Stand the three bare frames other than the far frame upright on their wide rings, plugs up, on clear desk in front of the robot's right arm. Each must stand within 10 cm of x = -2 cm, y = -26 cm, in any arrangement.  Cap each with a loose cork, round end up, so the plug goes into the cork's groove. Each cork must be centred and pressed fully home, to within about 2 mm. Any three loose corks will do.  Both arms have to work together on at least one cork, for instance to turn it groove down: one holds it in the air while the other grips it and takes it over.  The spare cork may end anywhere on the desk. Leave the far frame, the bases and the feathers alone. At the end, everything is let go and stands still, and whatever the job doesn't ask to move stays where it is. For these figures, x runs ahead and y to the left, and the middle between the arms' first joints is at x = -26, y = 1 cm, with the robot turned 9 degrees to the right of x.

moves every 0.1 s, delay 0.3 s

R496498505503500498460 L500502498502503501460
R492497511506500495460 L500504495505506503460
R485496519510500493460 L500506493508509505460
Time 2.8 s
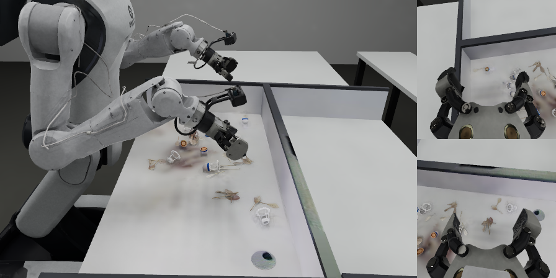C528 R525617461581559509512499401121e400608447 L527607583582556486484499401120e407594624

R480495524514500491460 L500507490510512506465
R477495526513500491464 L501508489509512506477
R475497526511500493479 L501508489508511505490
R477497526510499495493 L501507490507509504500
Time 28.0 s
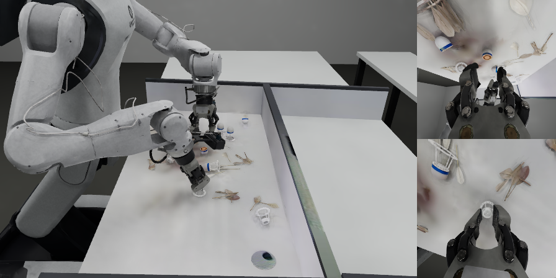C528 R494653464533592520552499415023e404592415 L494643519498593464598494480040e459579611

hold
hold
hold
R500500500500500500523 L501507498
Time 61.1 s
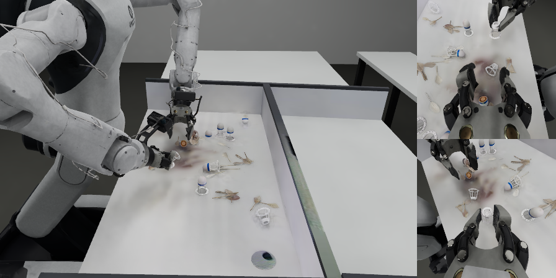C528 R468642481546549574582507444025e409549392 L474638511493550414400493504052e479536603

R491515496499500497490 L500502498504511496500
R495511499 L498503498504513497500
R498508501 L496503498505517496500
R499505502 L498503498506518495500
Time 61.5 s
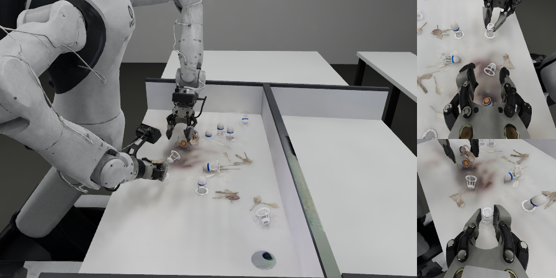C528 R465648477550547573582500443025e409551392 L473638510482555418402497520052e480533597

R498502502 L499502498507518495500e501494482
R498501502 L500505499506518495500e501498482
R498501501 L501505496505517496500
R498501501 L500504497503511498500
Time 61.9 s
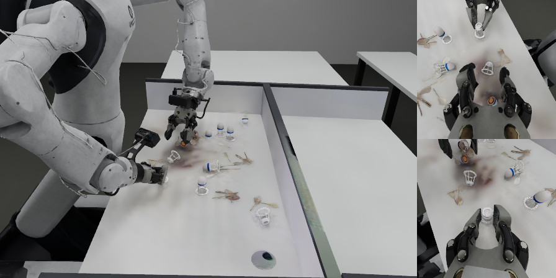C528 R465650477550547573582500443025e409553393 L470640510465563431410498544052e481530589

R498501501 L501503498502506498500
R498501501 L500506500502506498500
R498501501 L499506500502506499500
L499506500501503500500
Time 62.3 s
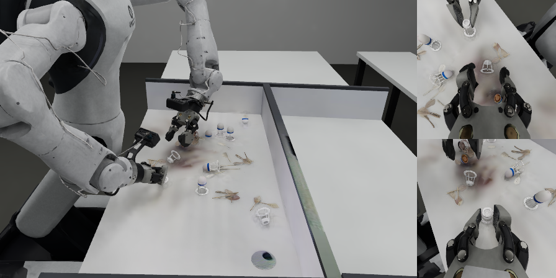C528 R465650477550547573582500443025e409553393 L470642508456568442420500560052e481530582

L499505501
L499504501
hold
hold
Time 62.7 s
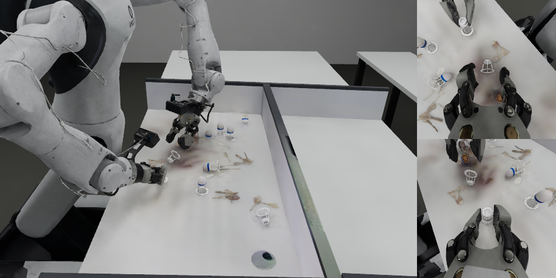C528 R464650478550547573583500444025e409553393 L470644508454569444422499563052e481531580

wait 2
R500503500
R500505500
R500504500
R500503500
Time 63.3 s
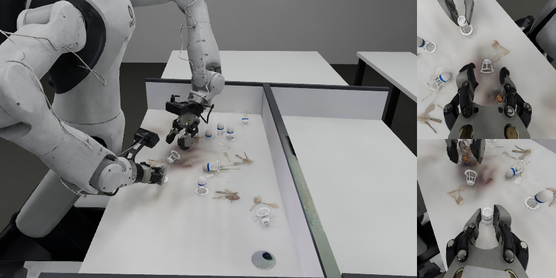C528 R464650478550547573583500444025e409553393 L470644508454569444422499563052e481531580

R500503500
R500503500
R500503500
R500503500
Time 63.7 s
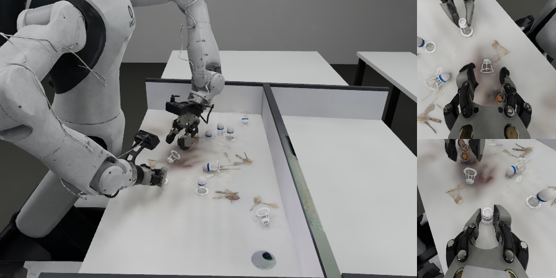C528 R464652478550547573583500444025e409555393 L470644508454569444422499563052e481531580

R500503500
R500503500
R499503500
R499504499
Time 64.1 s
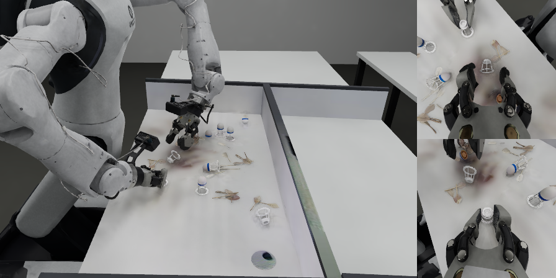C528 R464653478550547573583500444025e409556393 L470644508454569444422499563052e481531580

R499505499
R500500500500500500490
R500500500
hold
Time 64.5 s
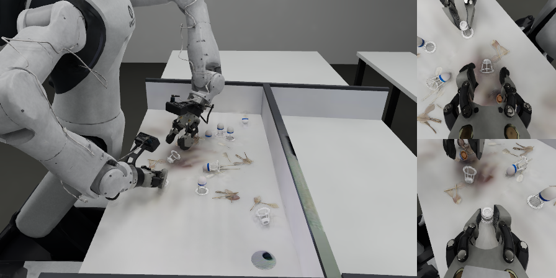C528 R465653478550546573583500444025e410556394 L470644508454569444422499563052e481532580

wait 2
R500500499500500500521 L500506500
R500500499500500500521 L499513499
R500500499500500500517 L498518498
L498519498
R500497499 L499515499
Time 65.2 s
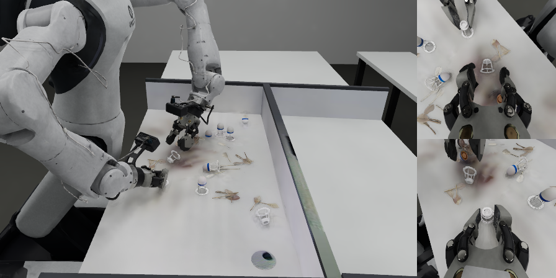C528 R465653478550546573583500444044e410557394 L470647508454569444422499563052e481535579

R500494499 L499512500
R500488500 L500508500
R501484500 L500505500
R502480500 L500503500
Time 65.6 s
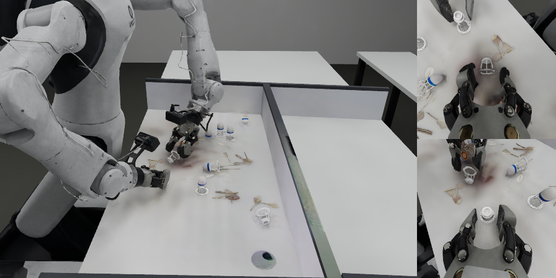C528 R464652478550546573583500444045e409555393 L469653508454569444422499563052e481539578

R502477500
R502479500 L500501500500499500460
R502482499 L500500500500499500460
R502490499 L500500500501500500462
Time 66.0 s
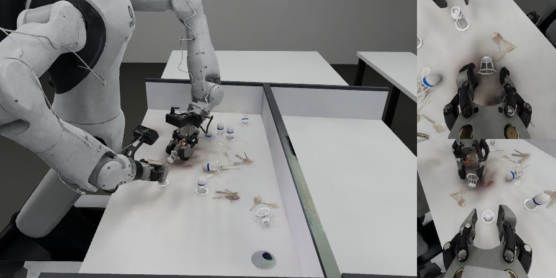C528 R464645478550547573583500444045e408550392 L469654508454569444422499563052e480541578

R502496500 L500500500501500500462
R502499500 L500500500500500500462e500501504
R502499500 Le500501505
R502499500 L500497500
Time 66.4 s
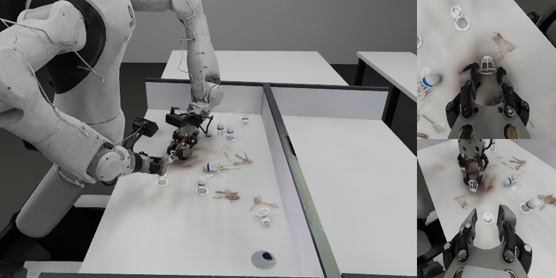C528 R464641478550546573583500444045e407546392 L469654508454569444422499563039e480541578

R502499500 L500495500
R502499500 L500487500
L500480499
L501478499
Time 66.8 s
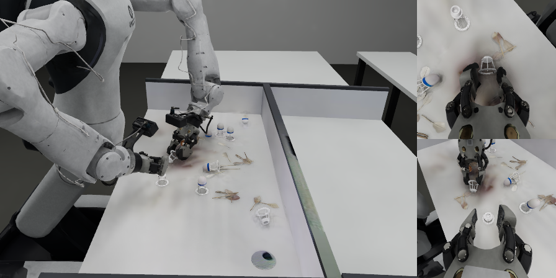C528 R464641478550546573583500444045e407546392 L469654508454570445422499563039e481540579

L500481499
L500485499
L500487499
L500490499
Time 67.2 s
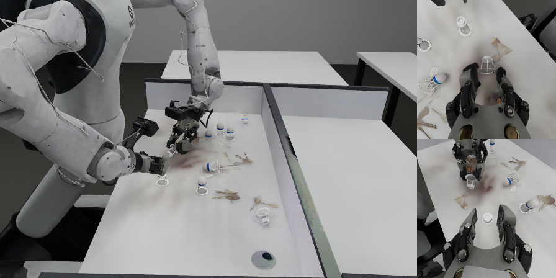C528 R464641478550546573583500444045e407546392 L470647508454570445422499563039e481534580

L500491499e500495507
L499491499e500496508
L499491499
L499492499
